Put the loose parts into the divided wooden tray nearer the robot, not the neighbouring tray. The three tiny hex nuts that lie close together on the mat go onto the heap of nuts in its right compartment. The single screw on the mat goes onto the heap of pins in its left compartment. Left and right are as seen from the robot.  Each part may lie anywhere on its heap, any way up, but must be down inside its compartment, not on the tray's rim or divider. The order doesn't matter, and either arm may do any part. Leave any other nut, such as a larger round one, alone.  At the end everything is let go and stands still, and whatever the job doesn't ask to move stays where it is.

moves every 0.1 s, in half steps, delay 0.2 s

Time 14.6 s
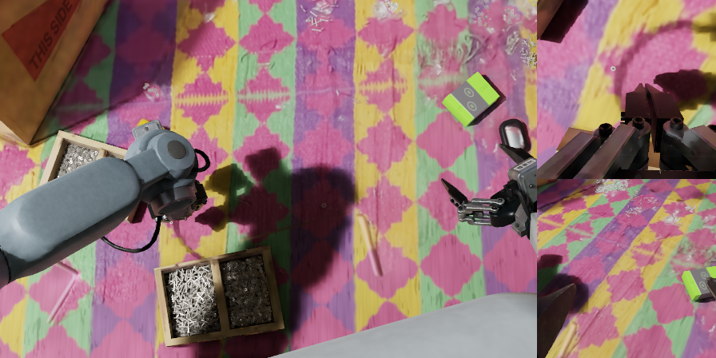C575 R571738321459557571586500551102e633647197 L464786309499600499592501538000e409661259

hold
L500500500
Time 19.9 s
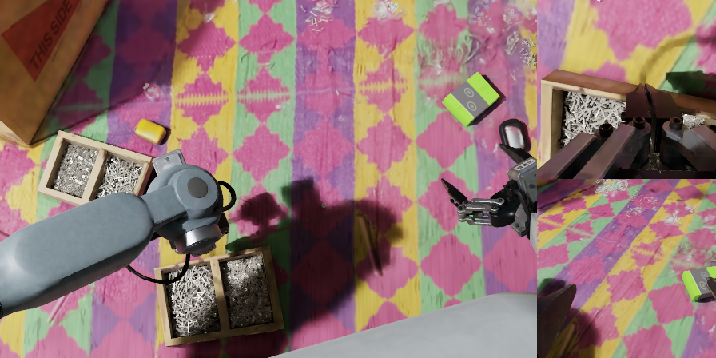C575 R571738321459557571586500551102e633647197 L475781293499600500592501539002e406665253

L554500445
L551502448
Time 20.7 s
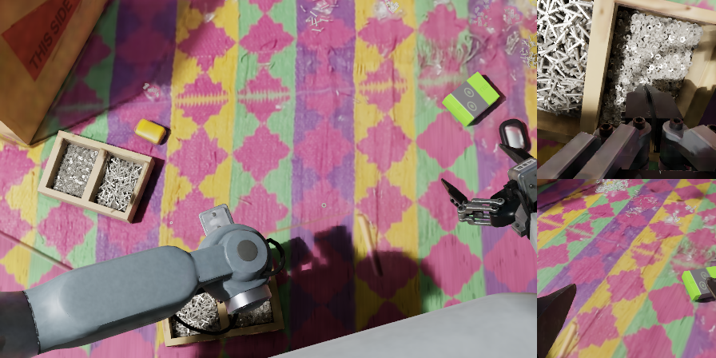C575 R571738321459557571586500551102e633647197 L489788278500600500592500538002e412673249

L496490499500498500507
L496472499
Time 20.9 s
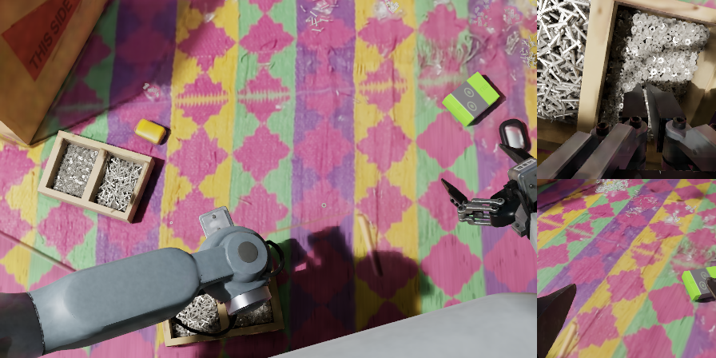C575 R571738321459557571586500551102e633647197 L488789278500600499592500539012e413674249

L489456514500494500500
L481448530502492500500e477484495
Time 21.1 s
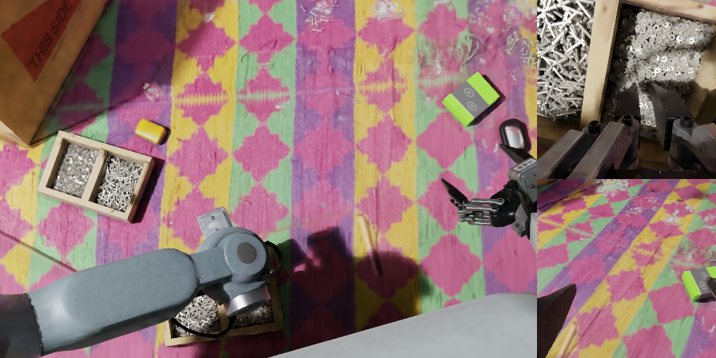C575 R571738321459557571586500551102e633647197 L488786277500600499592501540012e411673249

L465466545502490500500e477484493
L458484548502492498500
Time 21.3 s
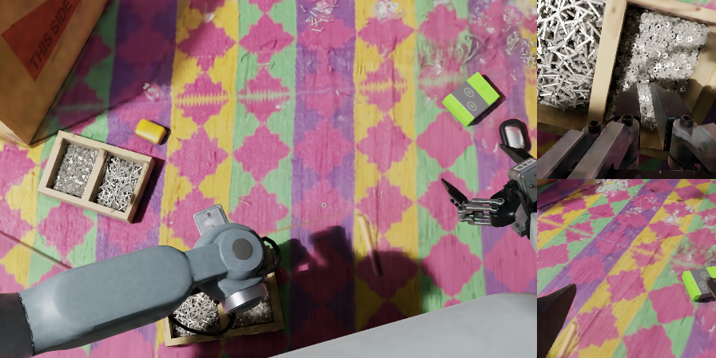C575 R571738321459557571586500551102e633647197 L486783279499600499591501542012e410672248

L449496552502490500500
L445498553502490502500
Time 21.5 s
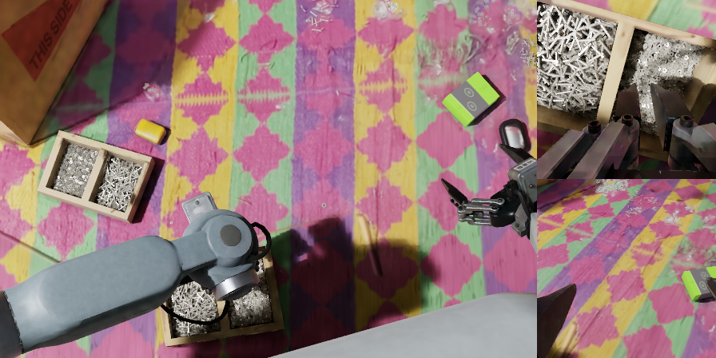C575 R571738321459557571586500551102e633647197 L482781283501600499590500544012e407670247

L447498553502490500500
L444500555502490500500
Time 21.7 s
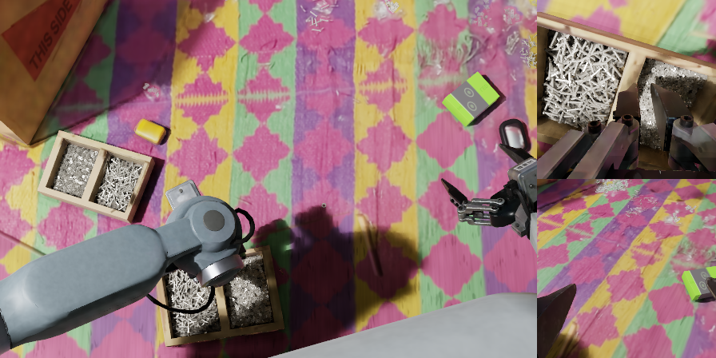C575 R571738321459557571586500551102e633647197 L476781289500600499588500548012e405668247

L445502553500490502500
L447502553500490502500
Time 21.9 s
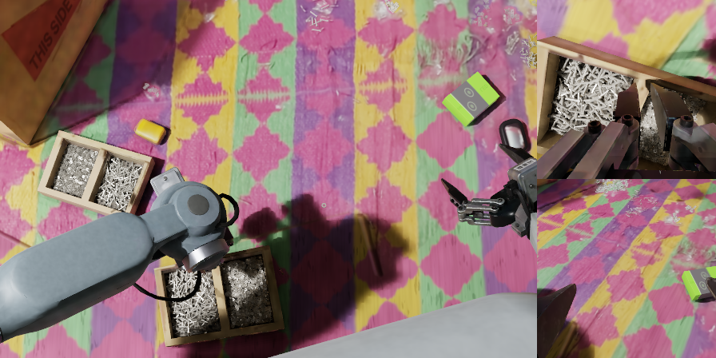C575 R571738321459557571586500551102e633647197 L472781292501600499587500550012e404667247

L447512553502490500500
L450520548502492500500e503506495
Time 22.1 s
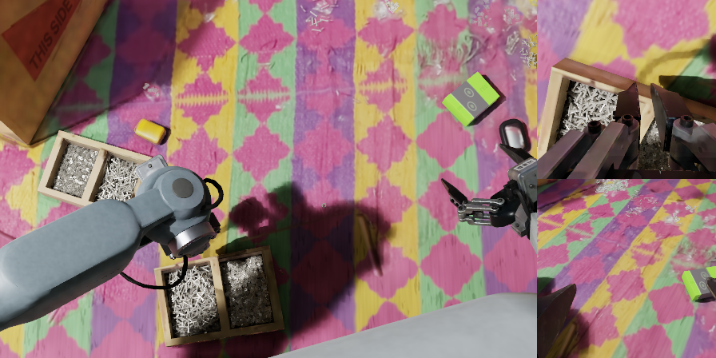C575 R571738321459557571586500551102e633647197 L468781297500600499585500552012e403666248

L465516529500494502500e505510495
L478520517500494502500
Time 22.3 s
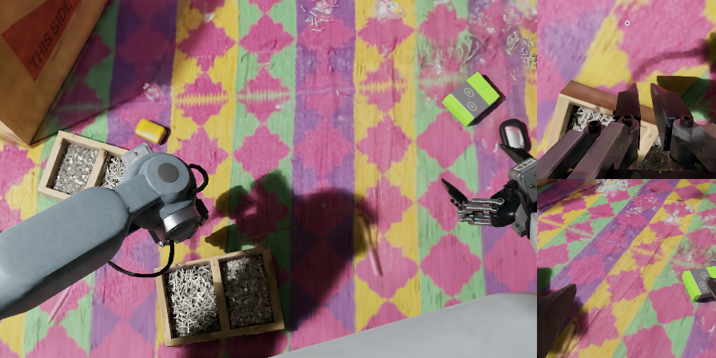C575 R571738321459557571586500551102e633647197 L462783303500600500583500555012e403666248

L486526515500496500500
L482526514500496500500
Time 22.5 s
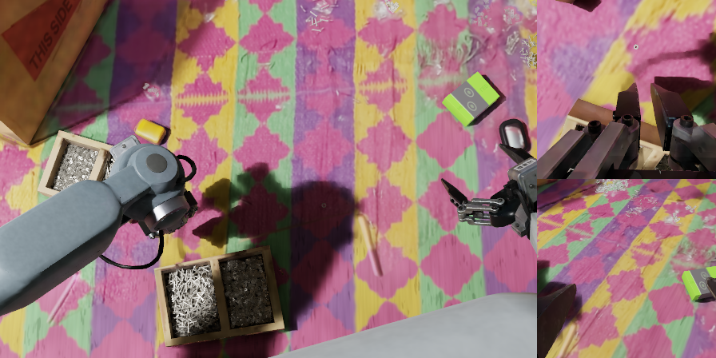C575 R571738321459557571586500551102e633647197 L460785304500600500583500556012e404667248

L483522512500496500500
L490514510
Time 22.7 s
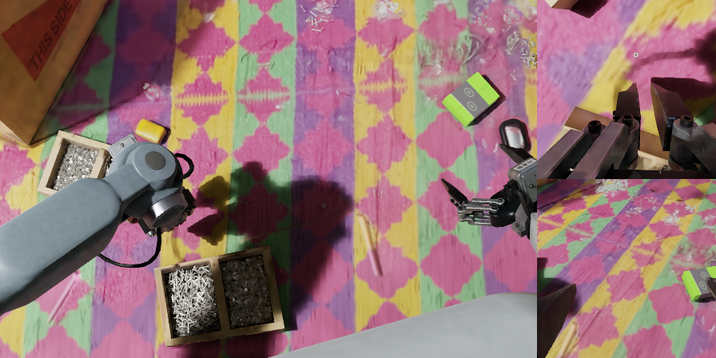C575 R571738321459557571586500551102e633647197 L459787305500600500582500557012e405667248

L492514506500496502500
L494514507
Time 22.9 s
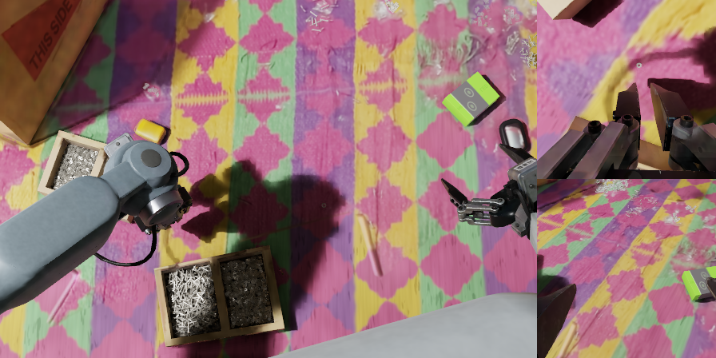C575 R571738321459557571586500551102e633647197 L458788306500600500582500558012e405668248

L495514505
L493514505
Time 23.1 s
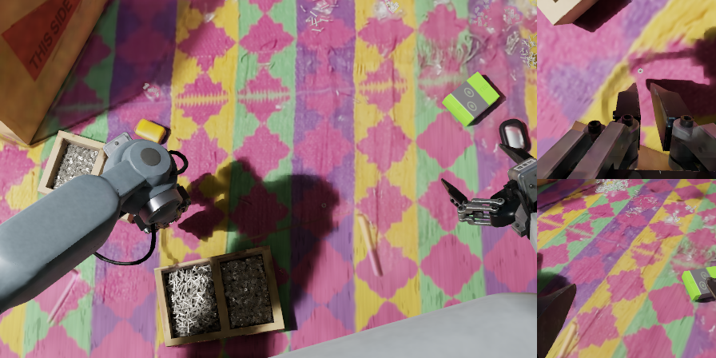C575 R571738321459557571586500551102e633647197 L457790307500600500581500559012e406668249

L493516505500498500500
L496510501
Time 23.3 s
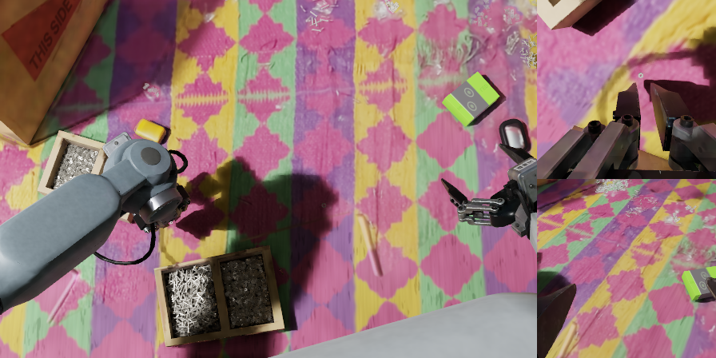C575 R571738321459557571586500551102e633647197 L457791307500600500581500559012e407668249

L498504500
hold
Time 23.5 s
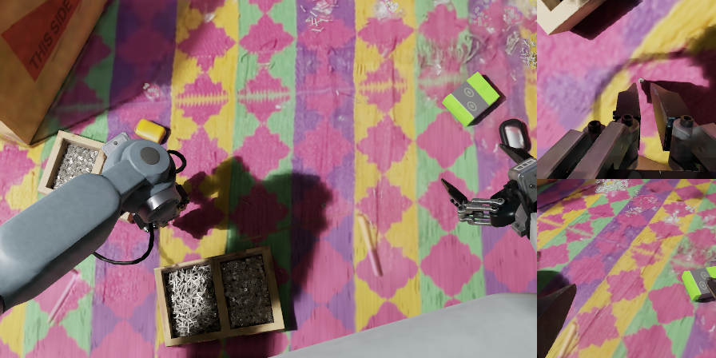C575 R571738321459557571586500551102e633647197 L457792307500600500580500560012e407669249

hold
hold
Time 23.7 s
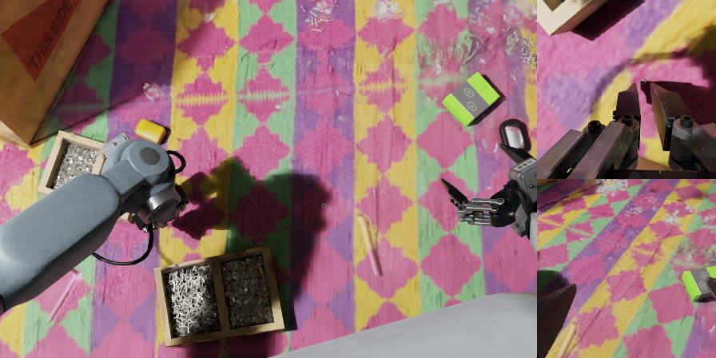C575 R571738321459557571586500551102e633647197 L457792307500600500580500560012e407669249

L500508500
L498512500
L498514500
L498512500
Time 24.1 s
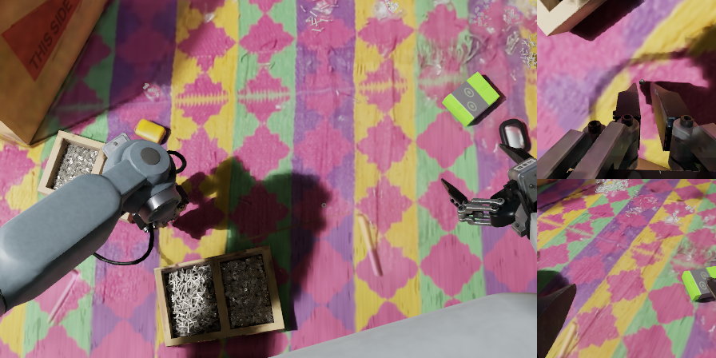C575 R571738321459557571586500551102e633647197 L457793308500600500580500560012e408669249

L500510498
L498508498
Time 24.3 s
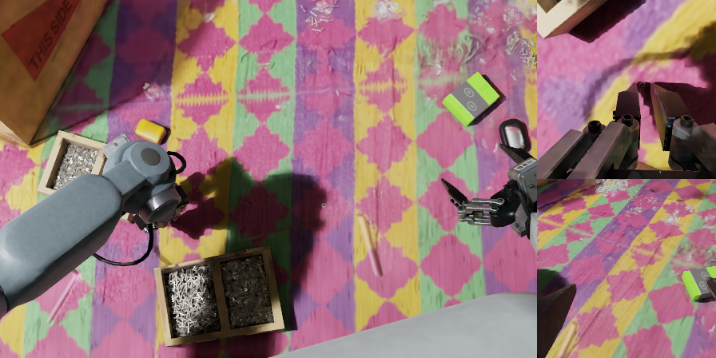C575 R571738321459557571586500551102e633647197 L457794308500600500580500560012e408670249

L498504498
hold
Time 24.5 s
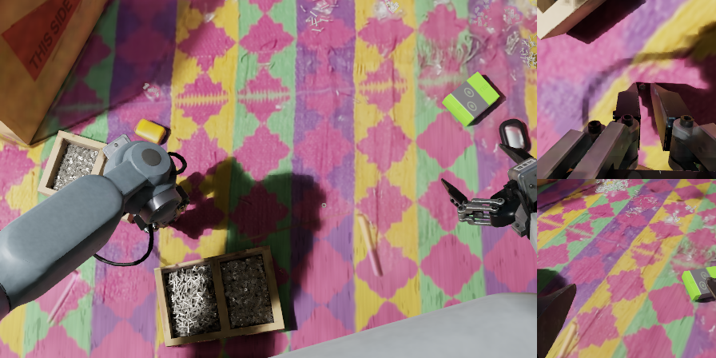C575 R571738321459557571586500551102e633647197 L457794308500600500580500560012e408670249

L500502498500500500487
L500502498500500500487
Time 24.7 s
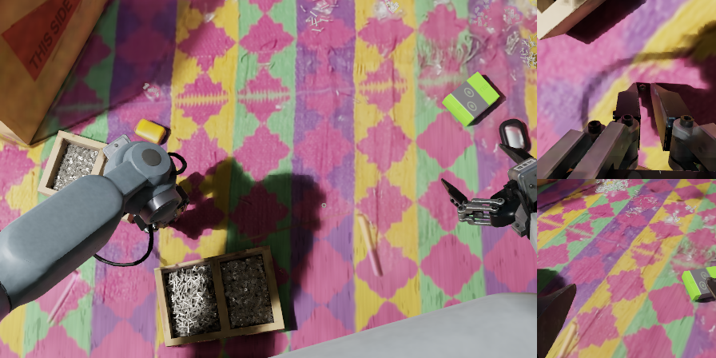C575 R571738321459557571586500551102e633647197 L457795308500600500580500560012e408670249

L500502498500500500494
hold
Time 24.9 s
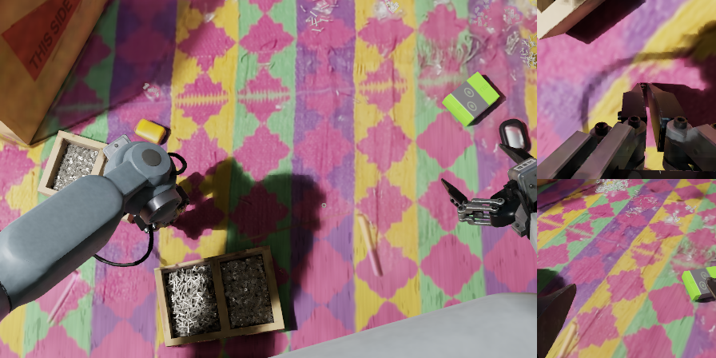C575 R571738321459557571586500551102e633647197 L457795308500600500580500560003e408670249

hold
hold
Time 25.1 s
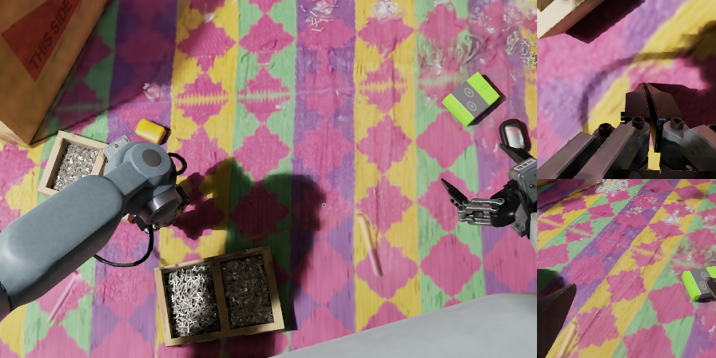C575 R571738321459557571586500551102e633647197 L457794307500600500580500560003e408670249

L500486498
L503472497
L510452494
L517440498
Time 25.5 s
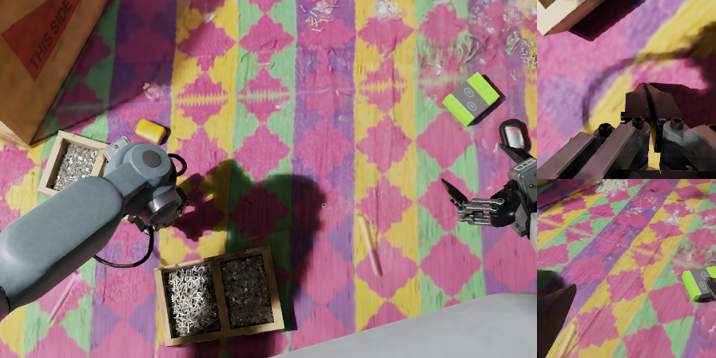C575 R571738321459557571586500551102e633647197 L456793306499600499580501560003e407669248

L516458504
L511482507
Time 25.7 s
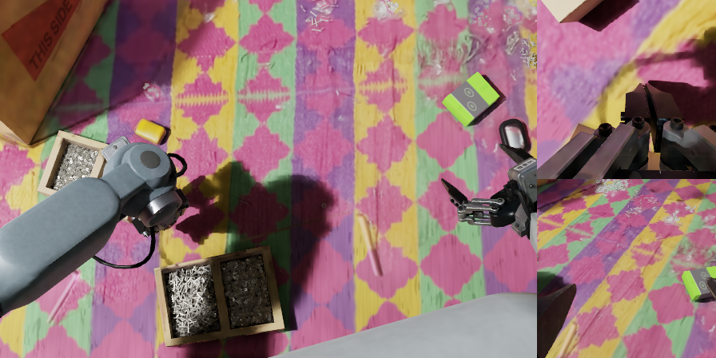C575 R571738321459557571586500551102e633647197 L458787305499600499580501560003e405668248

L501494506
L499494506
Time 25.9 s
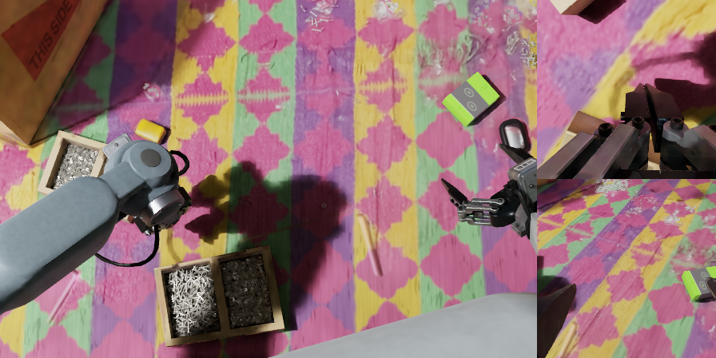C575 R571738321459557571586500551102e633647197 L458786305500600499580500560003e405667247

L499494506
L502498502
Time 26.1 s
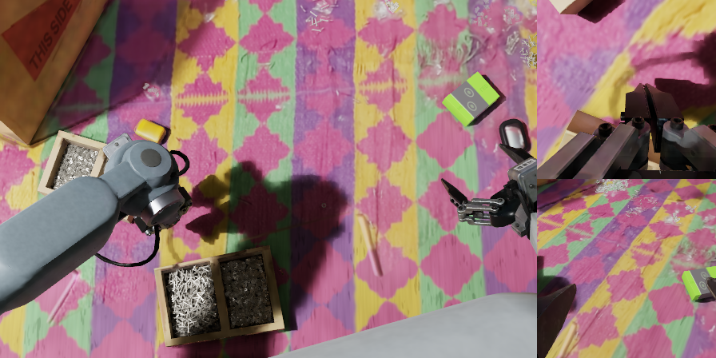C575 R571738321459557571586500551102e633647197 L458786306500600500580500560003e404667248

hold
hold
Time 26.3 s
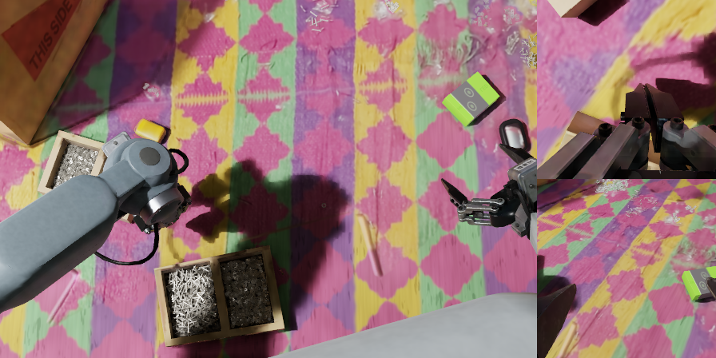C575 R571738321459557571586500551102e633647197 L458786306500600500580500560003e404667248

L510492492500504500497
L518482486
L531478472500508500497
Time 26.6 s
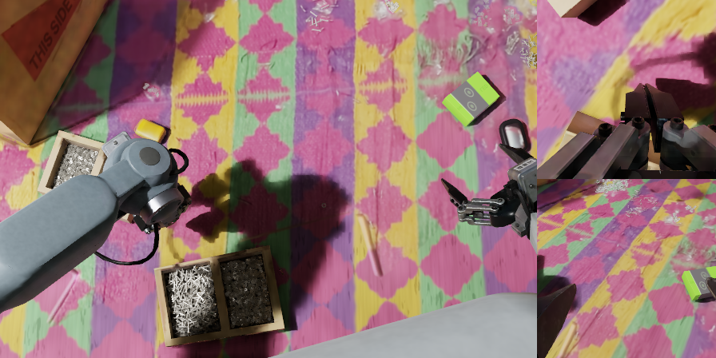C575 R571738321459557571586500551102e633647197 L459785305500600500580500559003e404667247

L542480462500512500497
L551486456500514500497
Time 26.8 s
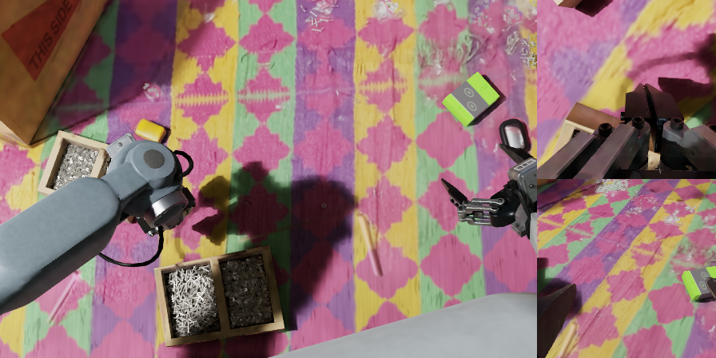C575 R571738321459557571586500551102e633647197 L462782302500600500582500557003e404667247

L552492452500514500497
L555498449498514500497
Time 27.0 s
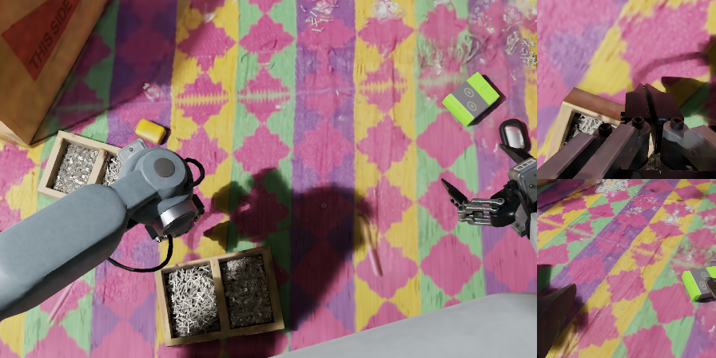C575 R571738321459557571586500551102e633647197 L467781299499600500585500553003e404667247

L555500449498514500497
L552502451500512498497e514522491
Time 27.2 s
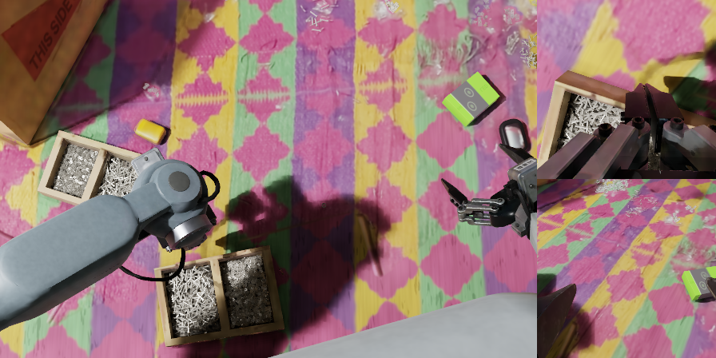C575 R571738321459557571586500551102e633647197 L472780294499600500587501549003e405668247

L552502451500512498497e517522489
L555504449498512500497
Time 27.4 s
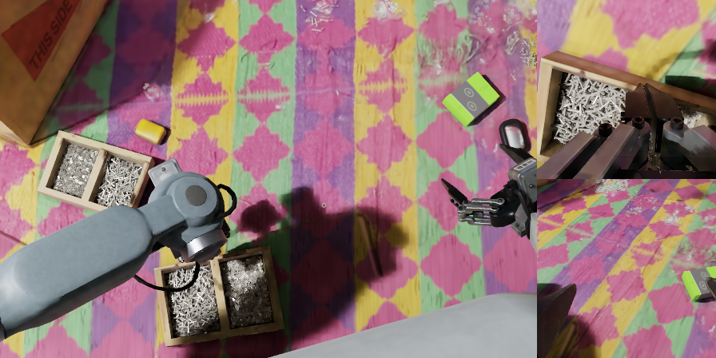C575 R571738321459557571586500551102e633647197 L477780290500600500589500545003e406670246

L556506453498514500497
L545524457498514500497
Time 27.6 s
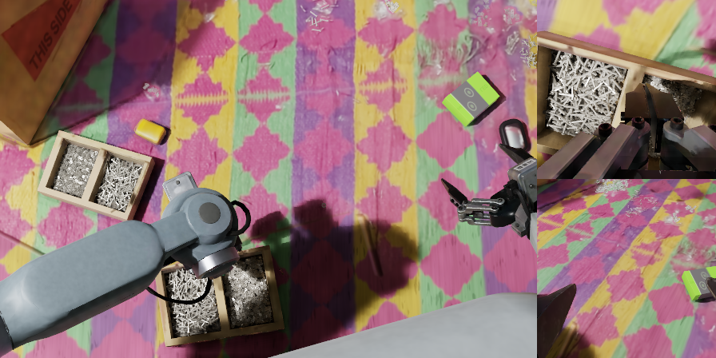C575 R571738321459557571586500551102e633647197 L481780287500600500590500543003e408671246

L533542463498512500497
L516546477498508500497
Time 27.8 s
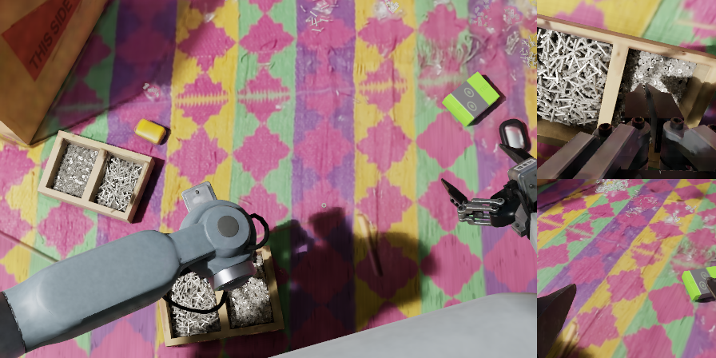C575 R571738321459557571586500551102e633647197 L486782283500600500593500538003e410673246

L503544486500506502497
L495528497500504502514
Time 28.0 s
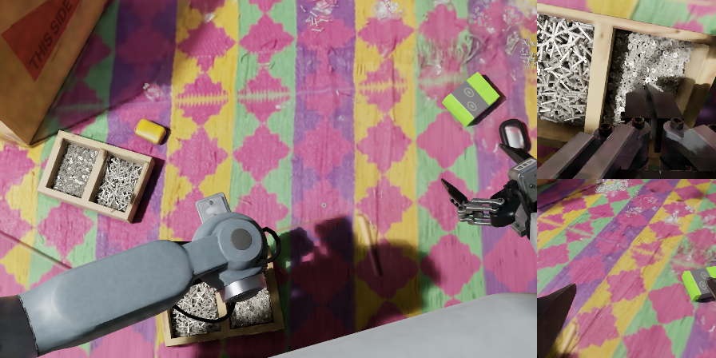C575 R571738321459557571586500551102e633647197 L488787281500600500594500534003e413675247

L499514494498502502510
L498490498499500504508
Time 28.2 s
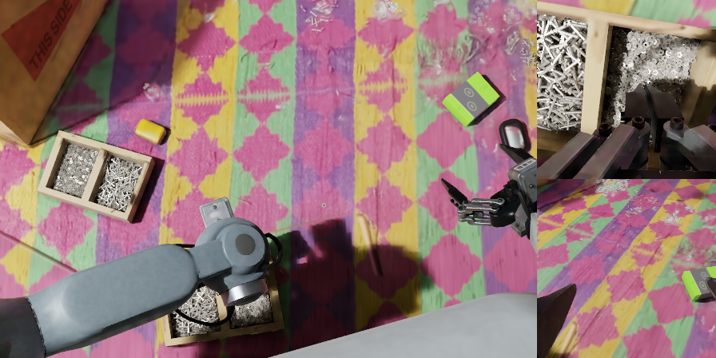C575 R571738321459557571586500551102e633647197 L488789281500600500594500533004e413676247

L500472498499500506500
L521456505498500508500
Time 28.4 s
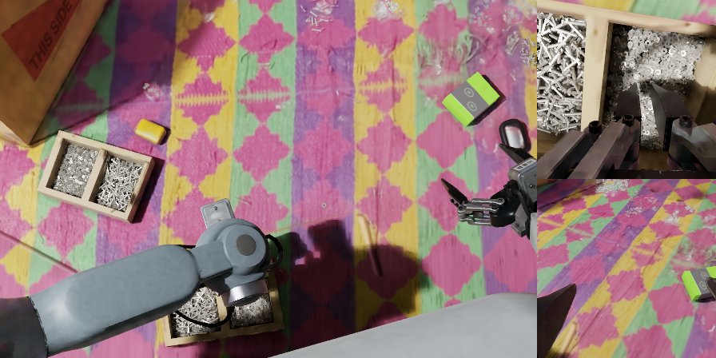C575 R571738321459557571586500551102e633647197 L487788280498600499594502533012e414676247

L538452515498500510500
L559468522496502509500
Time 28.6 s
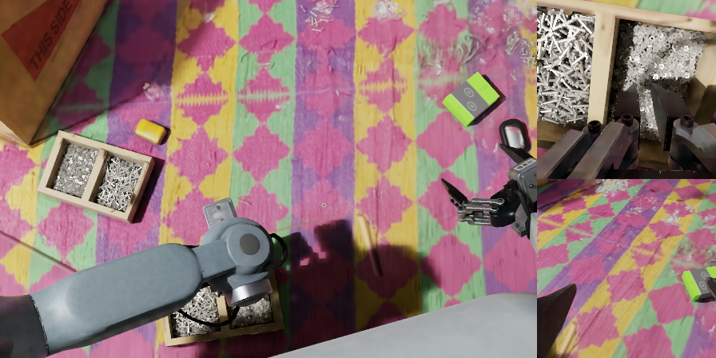C575 R571738321459557571586500551102e633647197 L488785280495600498594506534012e415676249

L562488527495500511500
L560506526497498512500
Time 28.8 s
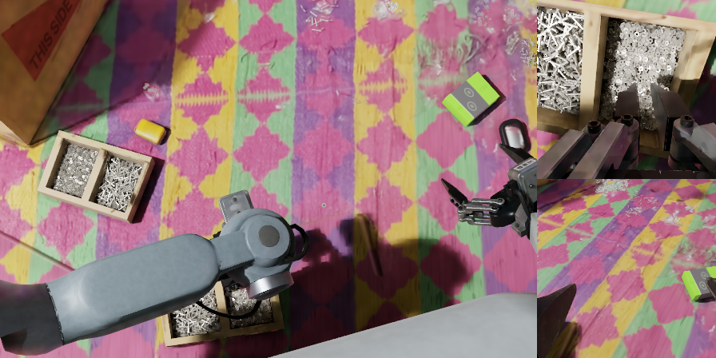C575 R571738321459557571586500551102e633647197 L494781282492600496594509533012e421677253

L550514524497498512500e580498553
L527512515498500510500e553488547
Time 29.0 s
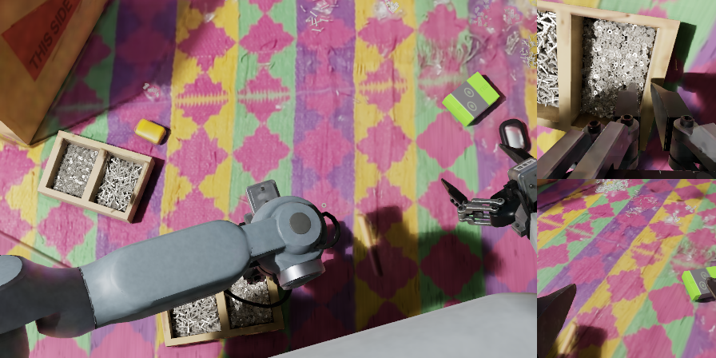C575 R571738321459557571586500551102e633647197 L501780284488599495594513533012e429678258

L505522515500502510500
L497534505498500508500
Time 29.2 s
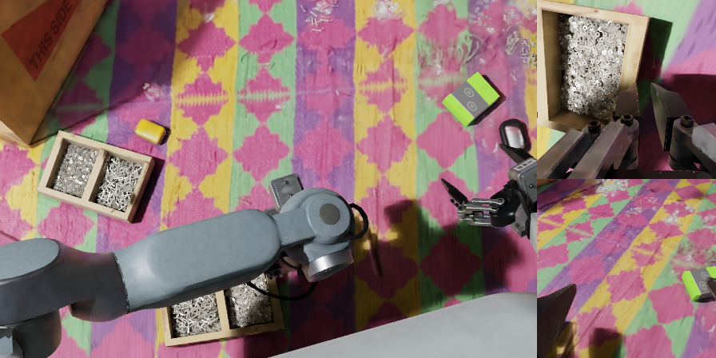C575 R571738321459557571586500551102e633647197 L505781286485599494593516532012e435678262

L500536500496500507500
L500530498497500505500e527498515
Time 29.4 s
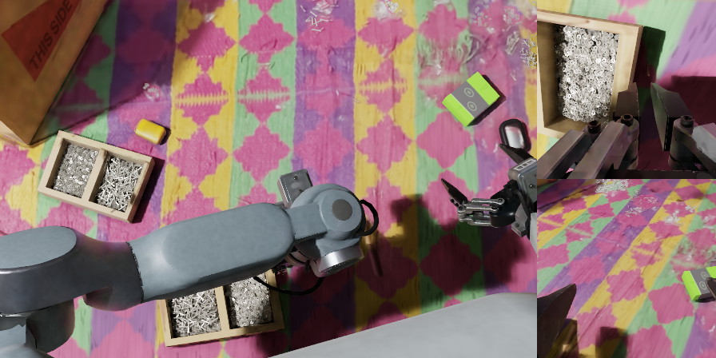C575 R571738321459557571586500551102e633647197 L505785287482598494593519532012e439678264

L500520498e519492517
L491514504501500504500
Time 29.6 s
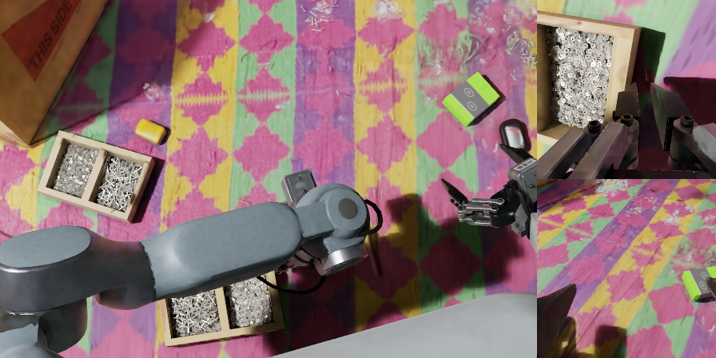C575 R571738321459557571586500551102e633647197 L506787286481598492593520532012e441678265

L491514502
L496516499499500504500
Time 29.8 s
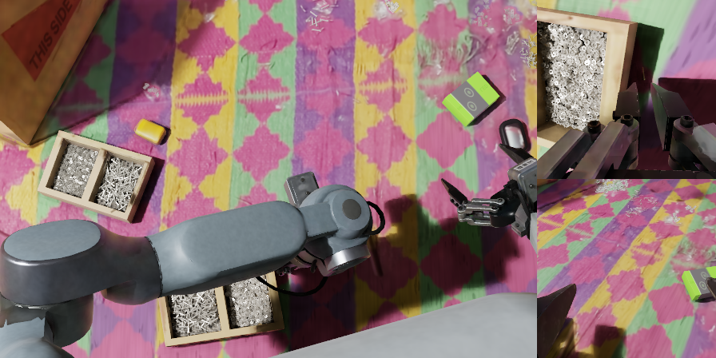C575 R571738321459557571586500551102e633647197 L505788286480598492592521532012e442678266

L497518497
L497520497499500504500
